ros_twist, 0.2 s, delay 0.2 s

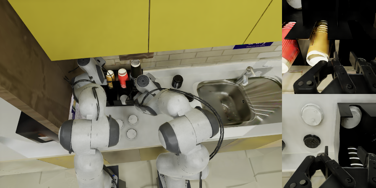R 549 -87 179, 39 -3 -92, 7 100 0, 64. L 648 211 256, 36 -2 -93, 7 100 0, 30. Camera -90 -37 1250, 49 -3 -87, -9 -100 -2

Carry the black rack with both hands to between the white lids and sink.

right_twist: {linear: {x: 0.052, y: -0.006, z: -0.103}, angular: {x: 0.00, y: -0.04, z: 0.02}}
right_gripper: {position: 0.050}
left_twist: {linear: {x: 0.038, y: -0.003, z: -0.101}, angular: {x: 0.00, y: 0.03, z: -0.01}}
left_gripper: {position: 0.030}
